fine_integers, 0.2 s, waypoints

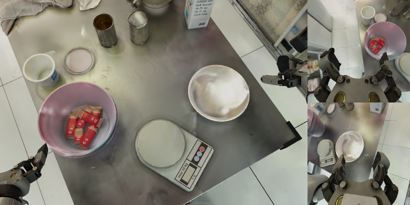R 374 -423 153, 68 39 -62, 27 -92 -29, 87. L 456 252 215, 78 -9 -62, -12 -99 -1, 121. Camera 237 18 796, 30 -16 -94, -47 -88 0
37400,-42334,15308,-25225,-1865,-11066,8732,45575,25205,21460,27830,-1813,13561,12060

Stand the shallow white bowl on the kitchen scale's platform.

38328,-42010,12428,-26166,-850,-7899,6604,45575,25205,21459,27830,-1813,13561,12060
